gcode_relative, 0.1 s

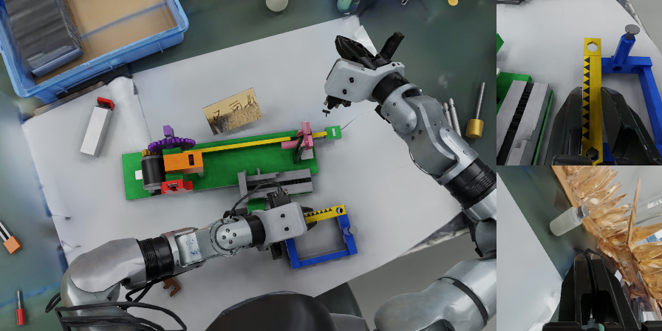R 407 -225 169, 90 23 -36, 43 -49 76, 0. L 170 -109 44, -5 -88 -48, -100 6 0, 16. Camera 155 4 824, 17 -5 -98, -30 -95 0

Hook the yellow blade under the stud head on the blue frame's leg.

T2 G91 G1 X0.1 Y-1.4 Z0.7 A-0.3 B0.0 C0.0 S0.0
